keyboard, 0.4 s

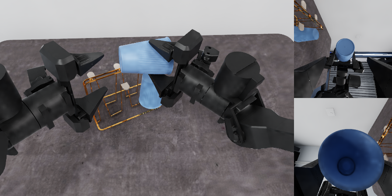R 11 314 392, -77 -12 62, -9 99 8, 71. L -92 305 325, 68 6 73, 5 -100 3, 86. Camera 623, 0 76 66, 100 0 0

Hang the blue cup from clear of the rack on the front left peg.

R> a17 r2 s17 i1 x18 L> d17 f1 w15 j1
